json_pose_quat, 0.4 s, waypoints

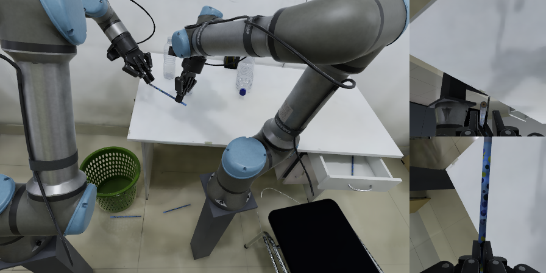R 334 -195 863, -32 38 -87, 56 -66 -50, 6. L 440 -103 879, -59 -49 -64, 64 -76 0, 18. Camera -332 0 1478, 58 -29 -76, -28 -95 15
{"right": {"position": [0.334, -0.195, 0.863], "rotation": [0.242, -0.907, -0.334, 0.089], "gripper": 0.006}, "left": {"position": [0.440, -0.103, 0.879], "rotation": [0.145, 0.852, 0.311, -0.396], "gripper": 0.018}}

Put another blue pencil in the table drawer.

{"right": {"position": [0.335, -0.195, 0.895], "rotation": [0.242, -0.907, -0.334, 0.088], "gripper": 0.000}, "left": {"position": [0.449, -0.097, 0.919], "rotation": [0.145, 0.852, 0.311, -0.395]}}
